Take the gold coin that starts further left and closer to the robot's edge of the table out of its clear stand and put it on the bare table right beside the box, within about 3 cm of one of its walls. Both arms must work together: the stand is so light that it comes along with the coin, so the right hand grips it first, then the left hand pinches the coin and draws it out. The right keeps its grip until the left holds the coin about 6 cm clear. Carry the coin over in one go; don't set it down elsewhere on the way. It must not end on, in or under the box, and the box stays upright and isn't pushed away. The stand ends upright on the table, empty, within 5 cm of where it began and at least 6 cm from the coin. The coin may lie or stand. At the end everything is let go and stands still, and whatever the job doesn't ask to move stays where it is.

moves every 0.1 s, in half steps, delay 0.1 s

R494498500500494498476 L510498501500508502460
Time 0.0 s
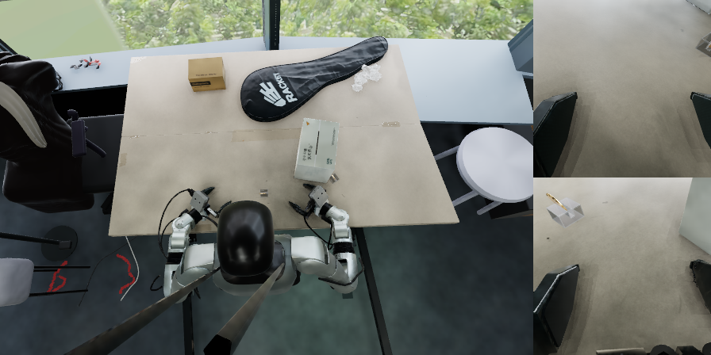C571 R522746316425534557564512576082e552718245 L456745315565534568575485436082e428723239

R488496499500488496476 L520494501502518506460
R478494499500482494487 L534492500502530508460
R472492496500476492500 L542490498501536510471
R468492494502474492500 L546490497501540512483
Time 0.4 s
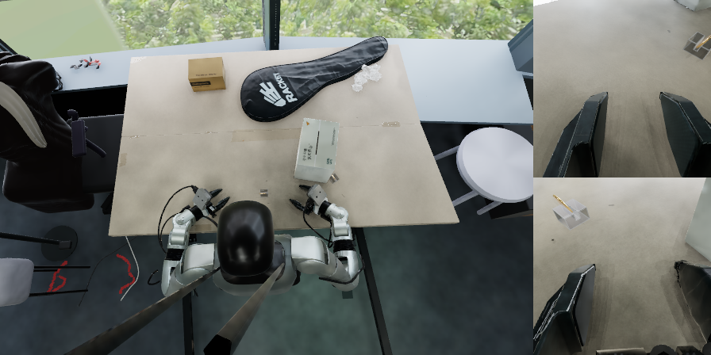C571 R520745317422535552559510580058e553718247 L460743316571535561568488427032e426723243

R470492494501474490500 L546492497499540512494
R470492494501474490500 L544492497499540512500
R470492494501474490500 L544492497499540512500
R470494494500474492500 L542496496499538512500
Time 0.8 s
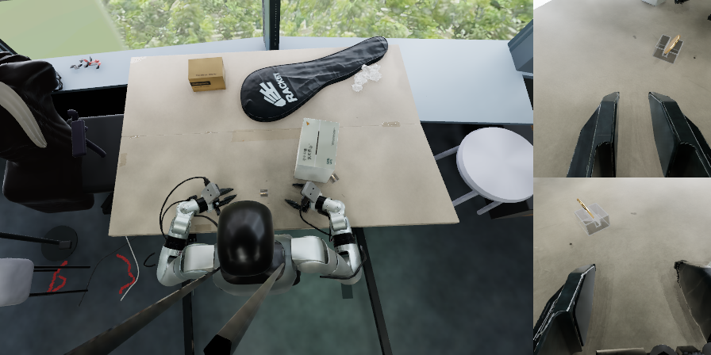C571 R514743316417539540546506589058e555718252 L468740316582539542548494412021e422722252

R470494494501474490500 L542494496499538512500
R482496495500482494500 L526500495497524510500
R484496495500484494500 L522500497499522510500
R484496497500486494500 L522498499500522508500
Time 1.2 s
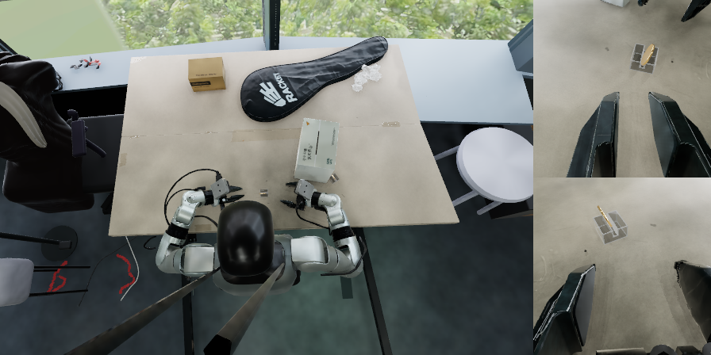C571 R510742316414541530534503594058e556717256 L475739315586544525529496404021e421721261

R484496499500486492500 L522492505502524508500
R490498497500490496500 L512498503500514506500
R492498498500490496500 L508500502500510506500
R492498500500490496500 L510498503502512506500
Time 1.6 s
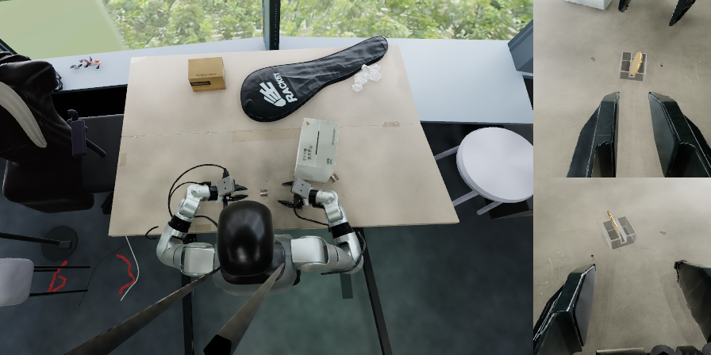C571 R507741315413543524527503596058e557717259 L479738315587547514517497402021e421720267

R492496502500490494500 L512494507502514506500
R492498500500492494500 L512494505502514504500
R492498500500492496500 L514496505502512504500
R494498500500492496500 L510496505502510504500
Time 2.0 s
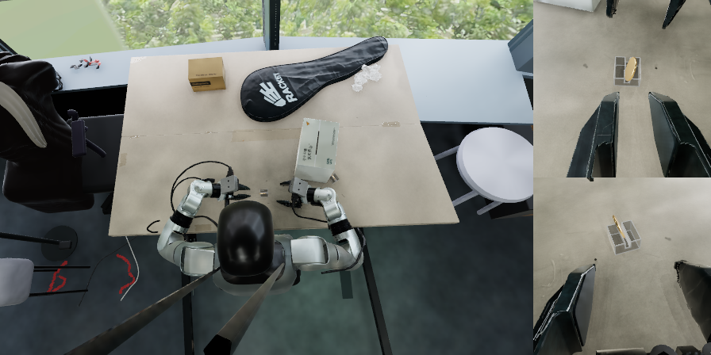C571 R505741315413545519522502597058e557717261 L481738315587549506509498400021e422720271

L504496506
L500496506
L498496508
L498494508
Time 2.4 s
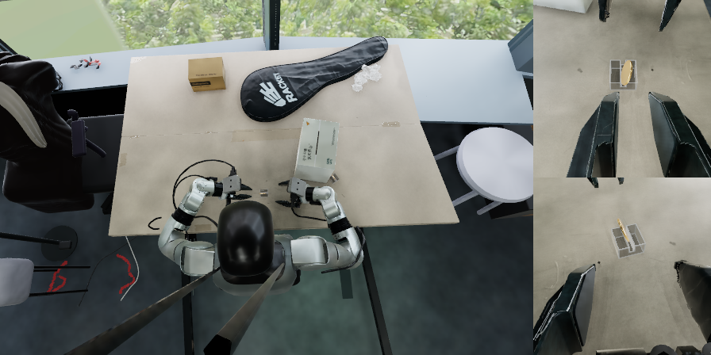C571 R505741315413546517519502598058e557717262 L483738314586550503505498400021e422719273

L498494508
L498494508
L498496506
L498498504
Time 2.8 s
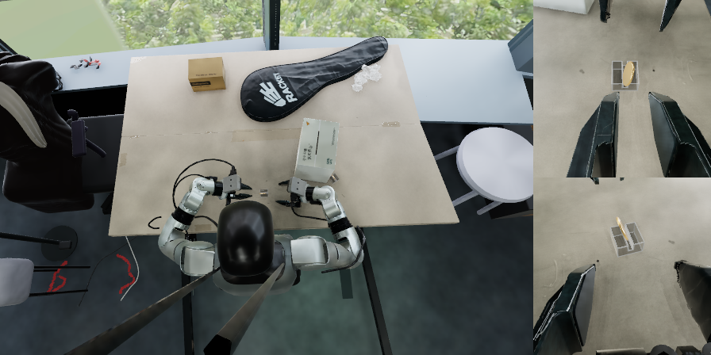C571 R505741315413546516519502598058e557717263 L483738315586551503505498400021e423719273

hold
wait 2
R482512503500490500500
R468520504500482500500
R464526504500480502500
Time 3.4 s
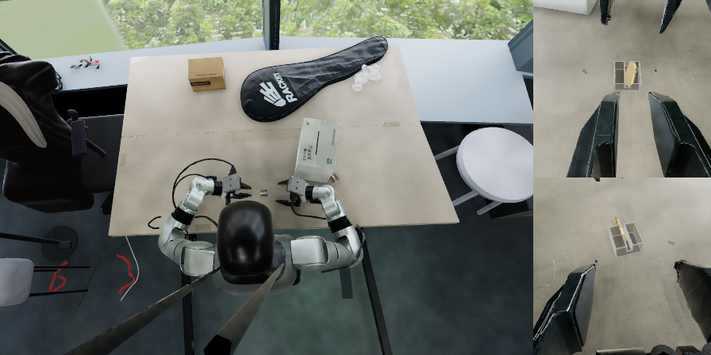C571 R504741316413547514516501599058e557717264 L482737315586551504505499400021e423719273

R468526498498486502500
R472522498498490502500
R476516497500494500500
R480514497500494500500
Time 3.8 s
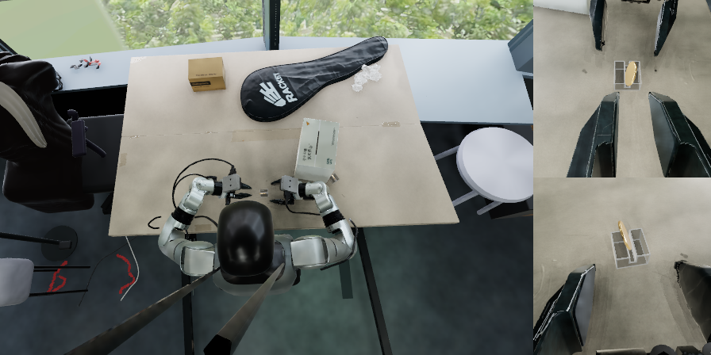C571 R499745317412546507509501600058e554719269 L482738315586551504505499400021e423719273

R480510499
R480508501
R480508501500496502500
R482508501
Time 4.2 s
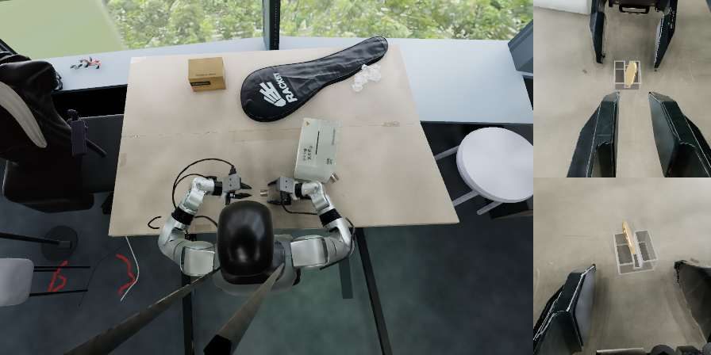C571 R496747317412547505506502600058e552720270 L482738315586551504505499400021e423719273

R486504501
R490502497
R492498500
R492498500
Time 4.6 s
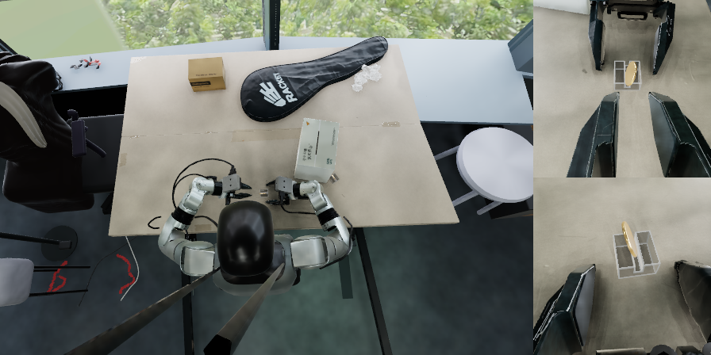C571 R495749317412547504505502600058e551721271 L482738315586551504505499400021e423719273

R492498500
R492496500
R496498500
hold
hold
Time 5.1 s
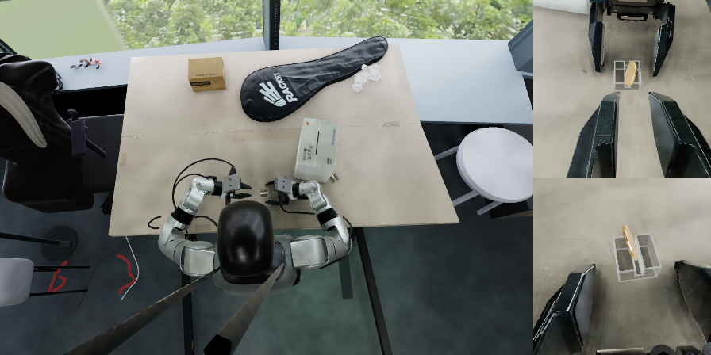C571 R494748317412546503505502600058e551721271 L482738315586551504505499400021e423719273

hold
hold
R500498500500498500460
R500500500500500500460
